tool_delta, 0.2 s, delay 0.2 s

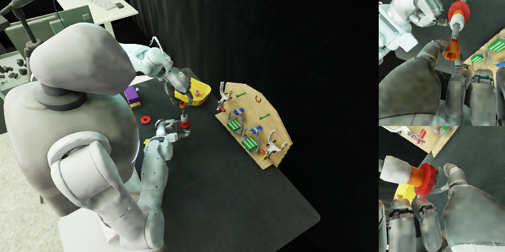R -27 828 672, 85 7 52, 51 9 -85, 64, tips -57 -60 202, -56 -139 201, -27 -79 96, -7 -82 91, 12 -87 82. L -34 684 680, 5 99 -8, 100 -5 8, 25, tips -50 78 194, -50 114 195, -26 79 97, -7 82 92, 11 86 82. Camera 926, 0 78 63, 100 0 0

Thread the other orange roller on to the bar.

R500500500500500500457t500501500i500501500 L500500506500500500475t500499500i500499500m500500500l500500500
